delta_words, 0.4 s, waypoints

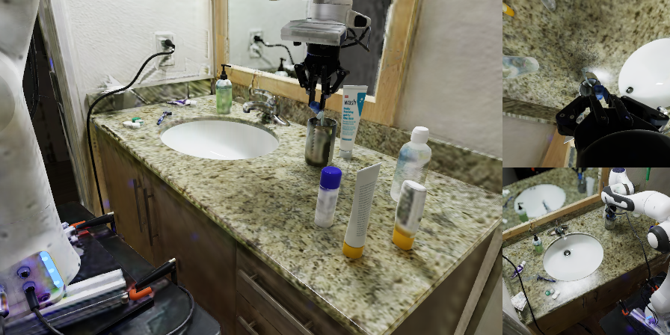R 166 216 828, -2 100 2, -82 -3 57, 25. Camera 377, 1 43 90, 100 -2 0

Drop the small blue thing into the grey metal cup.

R right 18 down 2 tipnear 2 cw 1 tipright 2 close 25
